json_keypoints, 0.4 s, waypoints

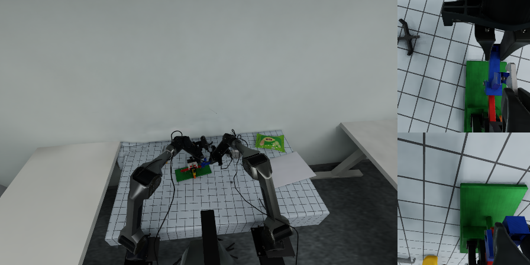R 425 -74 84, -10 44 -89, -98 -22 0, 16. L 409 -12 173, 13 -44 -89, -98 -21 -4, 5. Camera -113 7 984, 66 -1 -75, -5 -100 -3
{"right": {"points": [436.7, -127.1, 190.8, 442.2, -69.9, 83.9, 407.1, -77.8, 84.0]}, "left": {"points": [393.6, 40.4, 279.5, 397.0, -14.8, 172.3, 421.2, -9.5, 173.2]}}

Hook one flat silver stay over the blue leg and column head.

{"right": {"points": [436.8, -128.1, 186.2, 435.6, -74.7, 78.3, 416.1, -79.0, 78.2]}, "left": {"points": [396.3, 39.3, 274.0, 402.3, -16.2, 167.3, 421.8, -11.9, 168.0]}}
